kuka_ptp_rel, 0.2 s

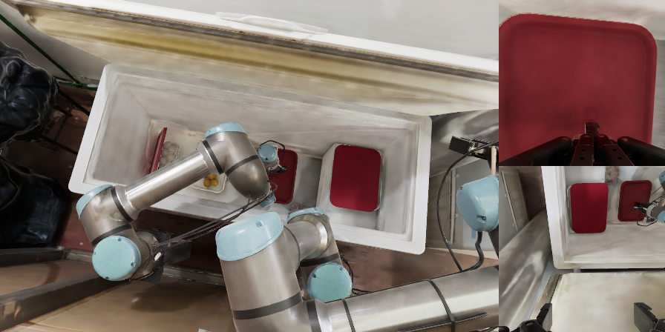R joints 24 -114 103 -91 -65 -62, 360 -533 1048, 47 -2 -88, 6 100 0, 87. L joints 38 1 81 -179 -99 -233, 431 -151 147, -6 -19 -98, -3 -98 19, 0. Camera 98 -61 1748, 21 3 -98, 12 -99 0

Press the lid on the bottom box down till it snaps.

L: PTP_REL {A1 0.06, A2 0.98, A3 -0.99, A4 0.03, A5 -0.18, A6 -0.25}
L: GRIP(0.2)
